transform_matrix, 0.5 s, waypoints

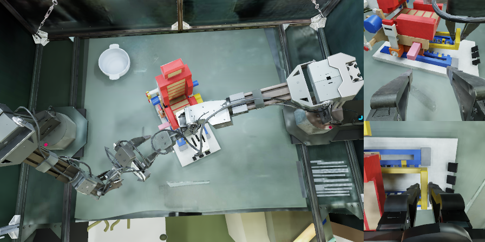R -58 -28 67, -9 -5 -99, -92 -37 10, 10. L -71 113 83, 60 -73 -32, -76 -65 6, 51. Camera -204 20 861, 26 -1 -97, -6 -100 -1
right matrix: 0.374 -0.923 -0.090 -0.058 -0.927 -0.370 -0.053 -0.028 0.016 0.103 -0.995 0.067; gripper: 0.010
left matrix: 0.251 -0.757 0.603 -0.071 -0.209 -0.651 -0.730 0.113 0.945 0.057 -0.322 0.083; gripper: 0.051

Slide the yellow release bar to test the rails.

right matrix: 0.373 -0.922 -0.102 -0.075 -0.928 -0.369 -0.053 -0.034 0.011 0.115 -0.993 0.071; gripper: 0.000
left matrix: 0.217 -0.762 0.610 -0.069 -0.228 -0.647 -0.727 0.114 0.949 0.019 -0.315 0.076; gripper: 0.052
